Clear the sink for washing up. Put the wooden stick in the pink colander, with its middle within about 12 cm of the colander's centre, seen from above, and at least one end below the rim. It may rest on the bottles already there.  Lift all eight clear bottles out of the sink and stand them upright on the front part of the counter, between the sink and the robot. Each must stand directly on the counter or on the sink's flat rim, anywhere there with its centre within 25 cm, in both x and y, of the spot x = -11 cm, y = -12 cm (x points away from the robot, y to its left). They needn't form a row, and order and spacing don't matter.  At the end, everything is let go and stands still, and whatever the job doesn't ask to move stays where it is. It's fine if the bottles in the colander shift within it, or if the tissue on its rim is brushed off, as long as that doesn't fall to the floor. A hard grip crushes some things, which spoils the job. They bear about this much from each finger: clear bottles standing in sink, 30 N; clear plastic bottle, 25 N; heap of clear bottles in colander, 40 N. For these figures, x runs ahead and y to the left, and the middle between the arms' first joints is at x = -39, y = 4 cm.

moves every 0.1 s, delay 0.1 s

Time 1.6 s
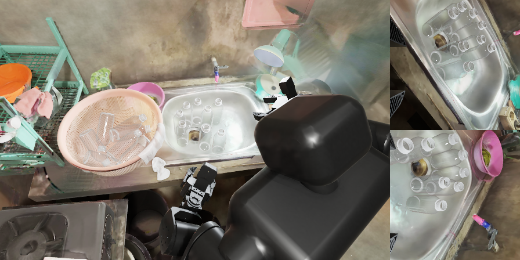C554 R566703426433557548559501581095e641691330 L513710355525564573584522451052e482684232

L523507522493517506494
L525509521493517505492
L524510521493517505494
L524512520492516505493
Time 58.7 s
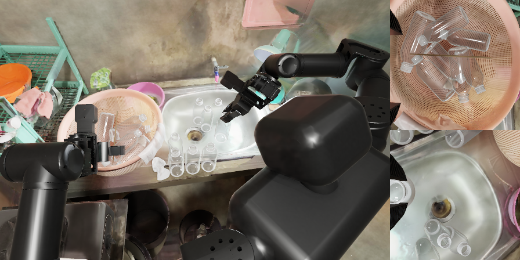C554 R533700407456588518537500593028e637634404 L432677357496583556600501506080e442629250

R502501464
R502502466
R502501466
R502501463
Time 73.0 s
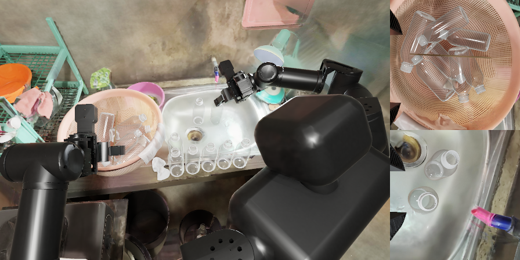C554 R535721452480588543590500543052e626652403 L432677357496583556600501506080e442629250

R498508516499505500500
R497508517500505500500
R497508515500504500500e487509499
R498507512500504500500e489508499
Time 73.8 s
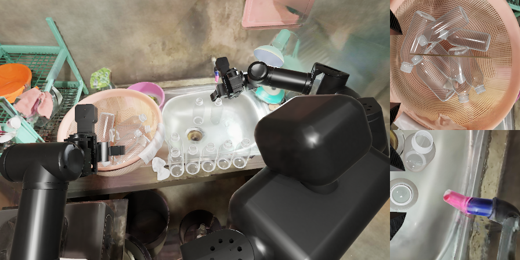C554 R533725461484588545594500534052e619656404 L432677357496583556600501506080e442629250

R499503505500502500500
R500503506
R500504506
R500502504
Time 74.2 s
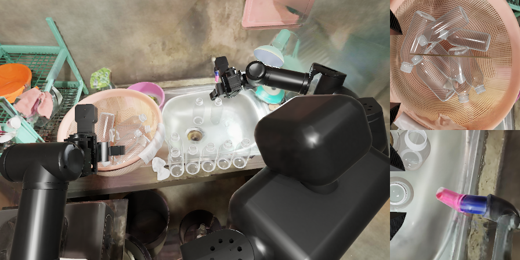C554 R532726463485588545595500532052e617656404 L432677357496583556600501506080e442629250

hold
hold
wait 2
R501513499500501500494
R503524499500501500494
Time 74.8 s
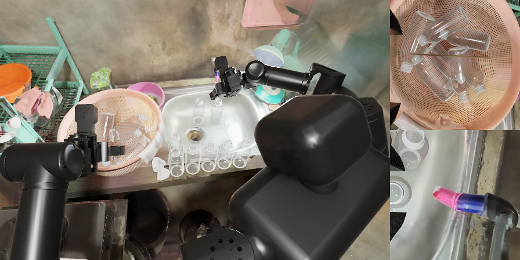C554 R532727464485588546595500532051e616657404 L432677357496583556600501506080e442629250

R504525497499500499492
R503517499499500499495
R500508500500500500488
R501505500500501500489
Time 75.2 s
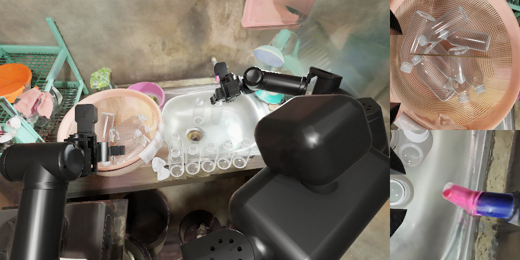C554 R533734463485588545595499532043e615659403 L432677357496583556600501506080e442629250

R501503500500501500488
R500502500500500500488
R501499500500500500488
R501497499500500500492
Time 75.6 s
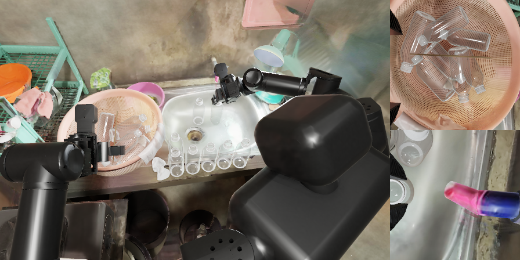C554 R533735463485588545595500532029e616659403 L432677357496583556600501506080e442629250

R504481491500497500493
R507465484500494500494
R510459479501492501494
R510461474501490501504
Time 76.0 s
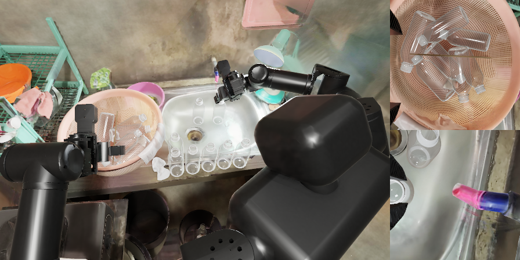C554 R536724458482588544592500538028e623655403 L432677357496583556600501506080e442629250

R512464471500490500500e528488496
R512463472500490500500e526488496
R511463472500490501500
R512463473501490501500
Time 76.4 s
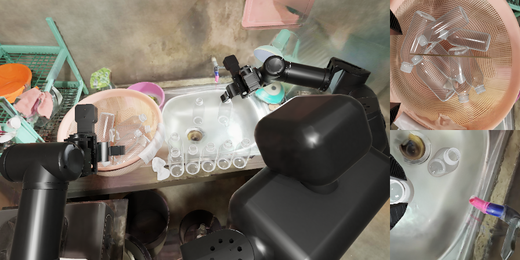C554 R540711447477589540587500550028e633650402 L432677357496583556600501506080e442629250

R510470477501492500500
R508476483501493500500
R503487491501496500500
R501494499
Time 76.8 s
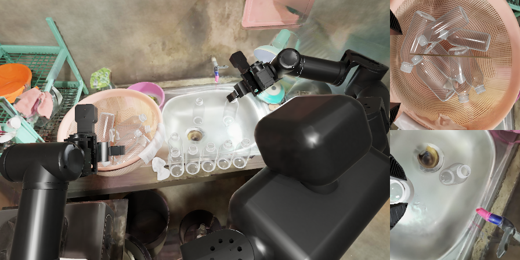C554 R544701438473588538581500559028e640643401 L432677357496583556600501506080e442629250

hold
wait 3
R509499488500496500500
R519500476500492500500
R524501474500491500500
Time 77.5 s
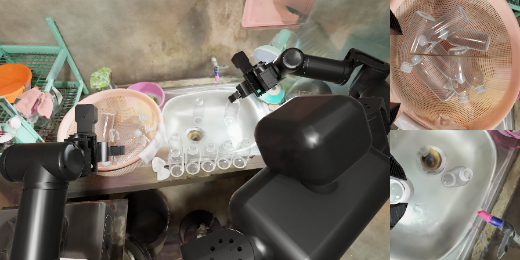C554 R546700435471588537578500562028e644640399 L432677357496583556600501506080e442629250

R523501472500490500500
R524500472500491499500
R523500473500491499500
R523500473500491500500
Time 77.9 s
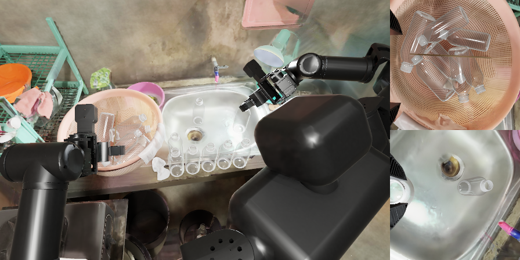C554 R556700422465588532567500574028e656627391 L432677357496583556600501506080e442629250

R524501472500491499500
R524502471500491499500
R520502469500491499500
R518502466500490499500
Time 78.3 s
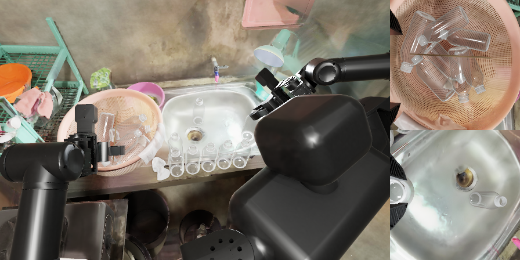C554 R564699412461588528558500581028e663615384 L432677357496583556600501506080e442629250

R515502466500490500500e508469479
R510501466500491499500e504476484
R505502462499491499500
R501501464499491500500
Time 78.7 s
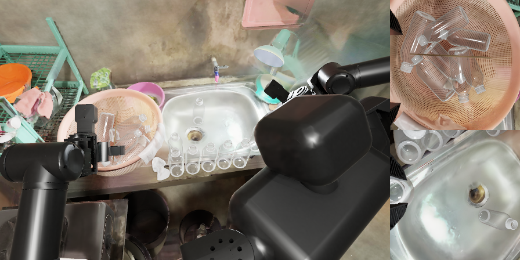C554 R569700398458588523546499589028e666606377 L432677357496583556600501506080e442629250

R499508466499493500500
R495512469500494500500
R497509478499496500500
R499506491
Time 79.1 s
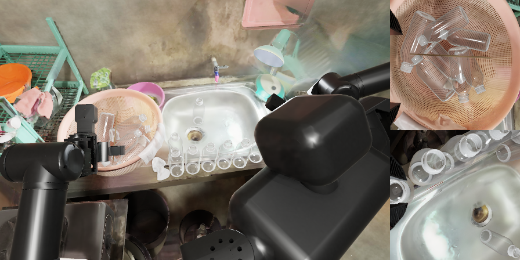C554 R568703385456588518537499593028e666606377 L432677357496583556600501506080e442629250

R500506499
R500505500500500499507
R501503501
R501501501500500500514
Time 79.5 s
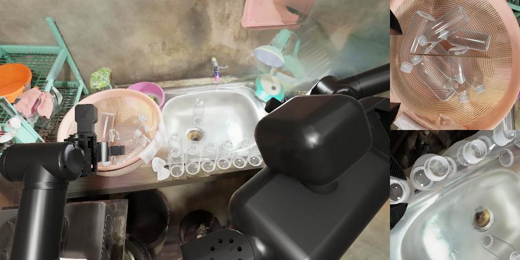C554 R567704384456588518537499593029e666607378 L432677357496583556600501506080e442629250

R501501501500500500514
R501494500500501500519
R501487500500501500512
R500474501500500500509
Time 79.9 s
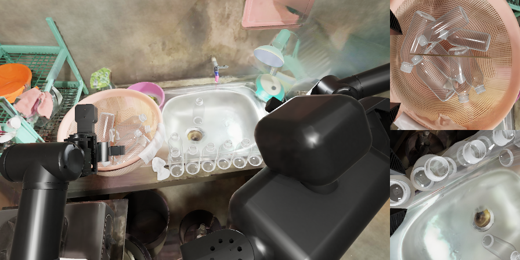C554 R568702384457588518538500593048e666605376 L432677357496583556600501506080e442629250

R499466501500499500505
R498477504
R498492504
hold
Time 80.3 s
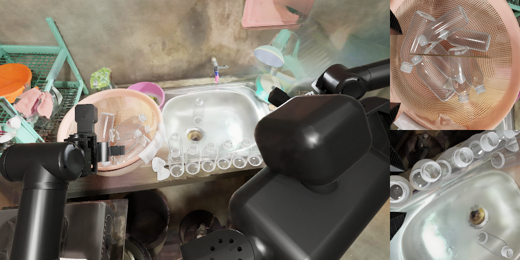C554 R568694385457588517537500593052e667601373 L432677357496583556600501506080e442629250

hold
hold
R492505511500504500500
R483510523500507500500
R479512527500508501500
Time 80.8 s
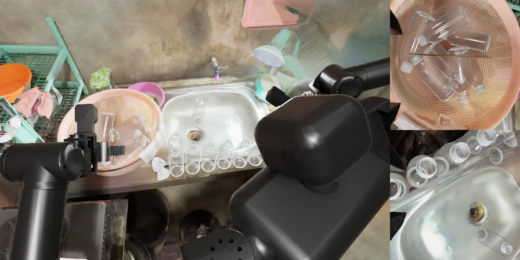C554 R565695388457588519540499592052e666605376 L432677357496583556600501506080e442629250

R487507517500505500500
R487507516499505500500
R482510524500508500500
R479512528500509500500
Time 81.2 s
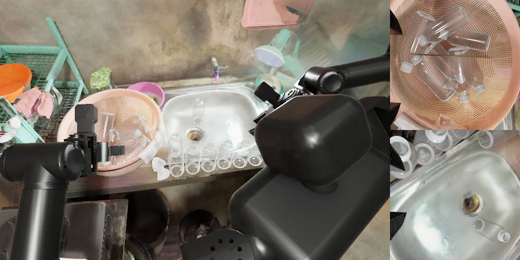C554 R558699398460588524550499586052e660619387 L432677357496583556600501506080e442629250

R487508517500505500500
R487507517499505501500
R483510524500508500500
R479511528500509500500
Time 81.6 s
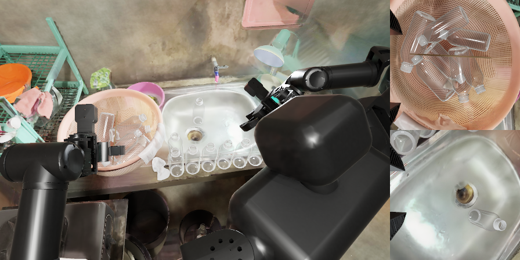C554 R551703407462588528558499581052e654632393 L432677357496583556600501506080e442629250

R487508516499505500500
R488508518500506500500
R483510524500508500500
R479512527499508501500
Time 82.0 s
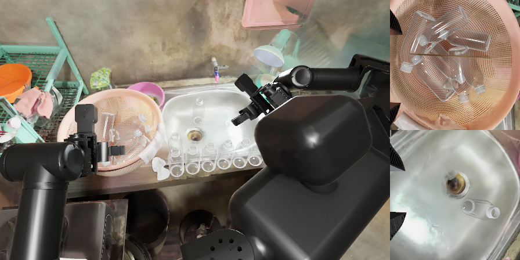C554 R544706415465588531566499575052e647643396 L432677357496583556600501506080e442629250

R488508518500505500500
R489508518500506499500e483520502
R483510524500508500500e476524503
R479512527499509501500
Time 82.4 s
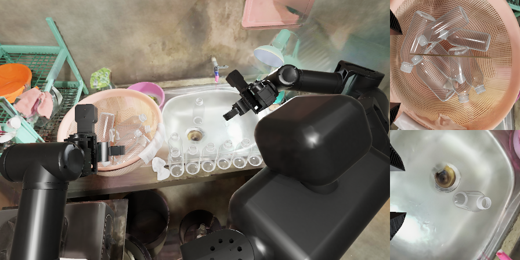C554 R538710424468588534573500569052e639651398 L432677357496583556600501506080e442629250

R488507518500506500500
R488508518500506500500
R483511524500507500500
R480513527500508499500
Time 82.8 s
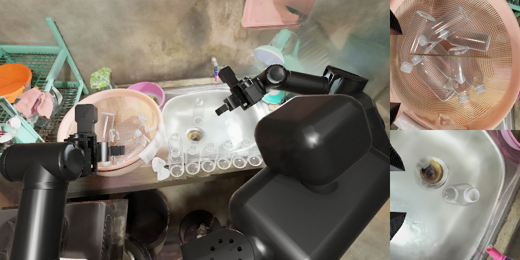C554 R531714433471588537579500561052e630657400 L432677357496583556600501506080e442629250

R489507518500506499500
R488507517500506500500
R483510524500508500500
R480513527500509500500
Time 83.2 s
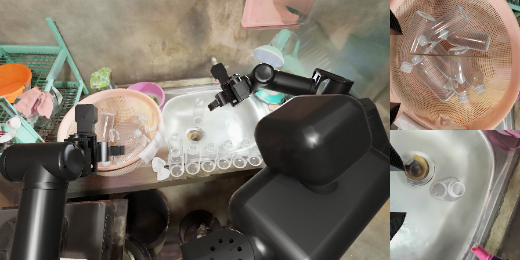C554 R525717442475588540584500554052e620661401 L432677357496583556600501506080e442629250

R489508518500506500500
R489508517500505500500
R484510524500507499500
R481511525500508499500
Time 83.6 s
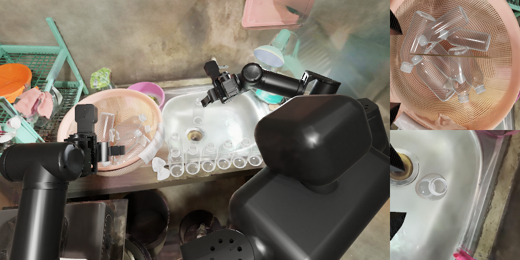C554 R519720449478588542588500547052e612662401 L432677357496583556600501506080e442629250

R488507518500506500500
R491507515500505500500
R491507515500505500500
R491506512500504500500
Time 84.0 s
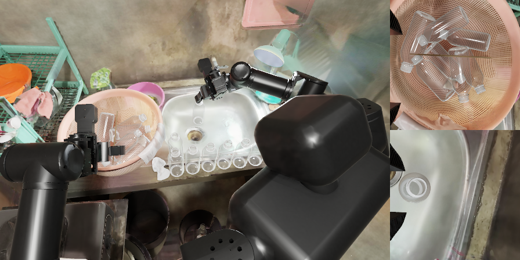C554 R513724457482588544592500538052e601662402 L432677357496583556600501506080e442629250

R494505512500504500500
R495504509500503500500
R496503507
R497503506500502499500
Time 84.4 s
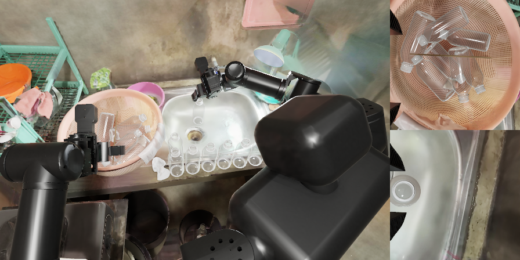C554 R510725461483588544594500535052e595661402 L432677357496583556600501506080e442629250

R498503506
R497502505500502500500
R498502505
R497502505
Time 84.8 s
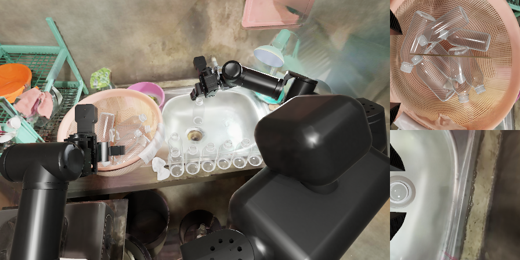C554 R509726463485588544595500533052e592661402 L432677357496583556600501506080e442629250

R499502504
R500501502
hold
hold
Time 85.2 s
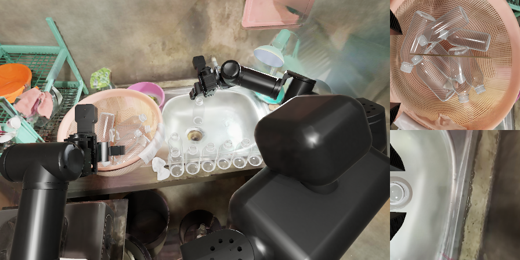C554 R509726464485588545595500532052e591661401 L432677357496583556600501506080e442629250

hold
R502513500500501499494
R503524499500501500494
R504524498500500500492
R503518499500500499495
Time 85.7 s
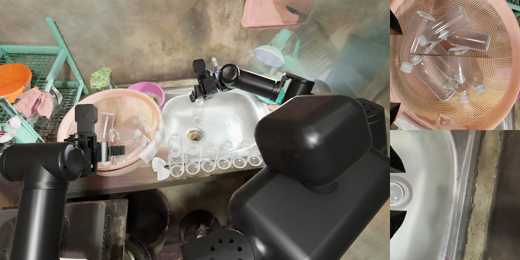C554 R509732464485588545595500532047e591662401 L432677357496583556600501506080e442629250

R501509500500501499488
R500505499500500500489
R501502501500500500488
R502502500500500500488
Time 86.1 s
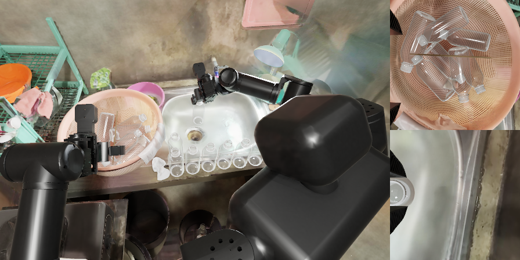C554 R509735464485588545595500532034e590663400 L432677357496583556600501506080e442629250

R501499500500500500488
R501497500500500500492
R507481494500498500493
R513465488500495500494
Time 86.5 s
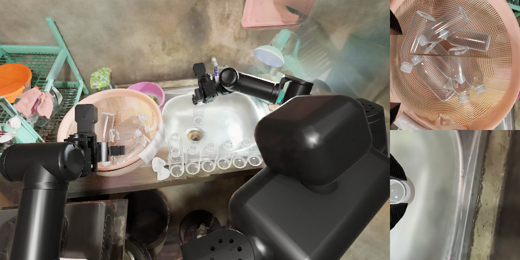C554 R510734463485588544595499532028e592663400 L432677357496583556600501506080e442629250

R517459485500492501494
R519462480500490501504
R521464479501490500500e535498502
R521464478501490500500e532496501
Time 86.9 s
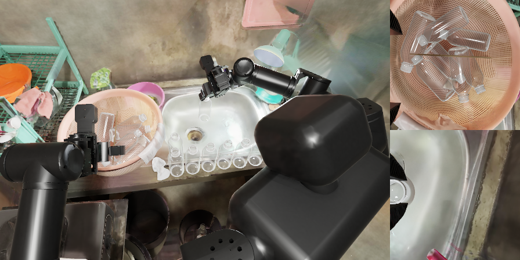C554 R519717455480589542589499545028e607660403 L432677357496583556600501506080e442629250

R520463478500490501500
R522463480501490501500
R517470484501492501500
R514477487501493500500
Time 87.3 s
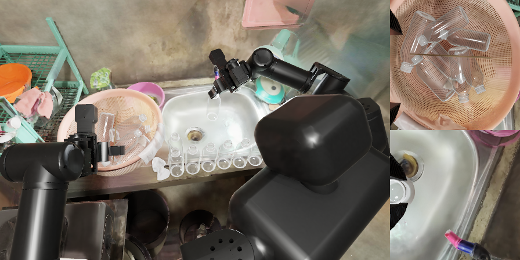C554 R526704447474588539583500556028e618657403 L432677357496583556600501506080e442629250

R507488493500496500500
R502495499
hold
hold
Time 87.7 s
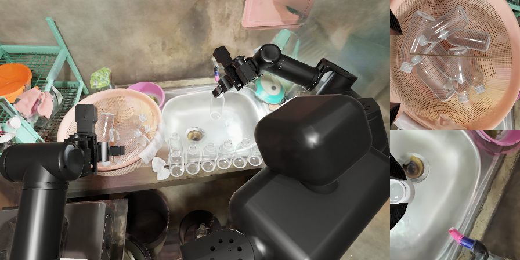C554 R529700444472588538580500559028e623654403 L432677357496583556600501506080e442629250

hold
R513499493501498500500
R526500485501495500500
R532501481500494499500
R519501487500496499500
R518500488500496500500
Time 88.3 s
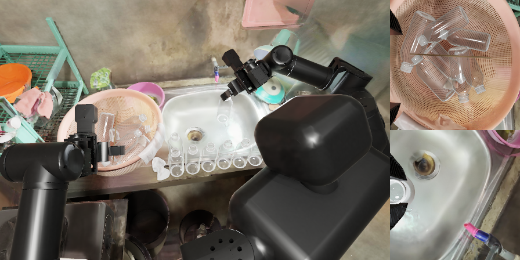C554 R538700438470588536576499564028e635650401 L432677357496583556600501506080e442629250

R525500483500495500500
R532500482501495500500
R519501488500496500500
R520501488500496499500
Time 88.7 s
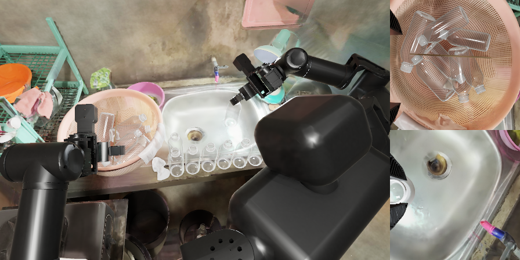C554 R547700433467588534572500569028e645644397 L432677357496583556600501506080e442629250

R526501483500495500500
R532500482501495499500
R520501487500496499500
R520502487500496499500
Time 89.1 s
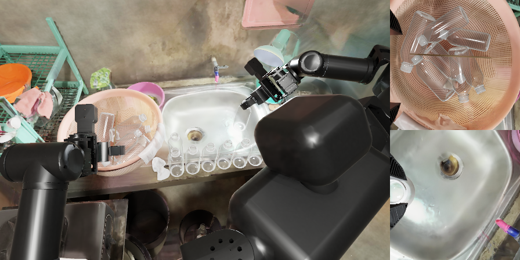C554 R557700426465588532567500574028e656627391 L432677357496583556600501506080e442629250

R526501483500495500500
R534502480500494498500
R522504486500496498500
R521502486500497499500
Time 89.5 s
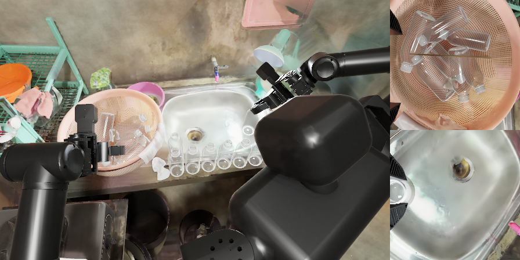C554 R566699421463588530562500578028e661609384 L432677357496583556600501506080e442629250

R526501482499495500500
R533501480500494499500
R520501487
R518502484499497499500
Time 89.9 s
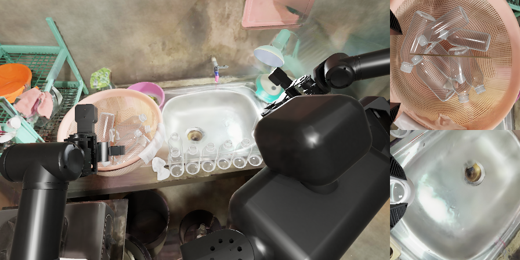C554 R577700414461588527556499583028e664595373 L432677357496583556600501506080e442629250

R521501477500494500500
R526501473500494500500
R515501482499497500500
R508501479499496500500
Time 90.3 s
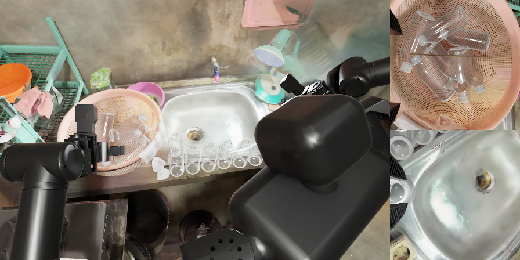C554 R585700405459588524550499587028e665588363 L432677357496583556600501506080e442629250

R505501469500493500500
R506502462499492500500
R500507463499492500500
R496511467499494500500e499500504
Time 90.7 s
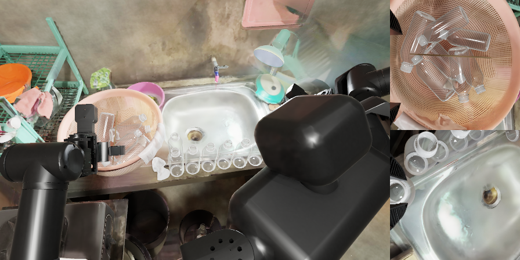C554 R586701393457588520540498592028e666585358 L432677357496583556600501506080e442629250

R495508477498496500500e498501507
R499507490
R500506498
R500505499500500500507
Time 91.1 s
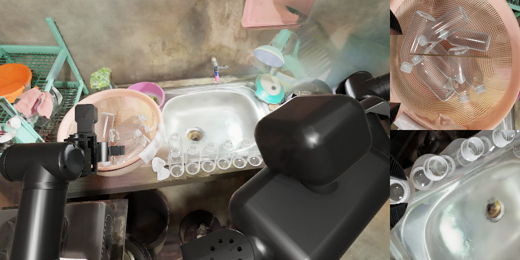C554 R585704387456588517536500593028e666586360 L432677357496583556600501506080e442629250

R500503500
R501501500500501500514
R501500500500501500514
R501493500500500500519
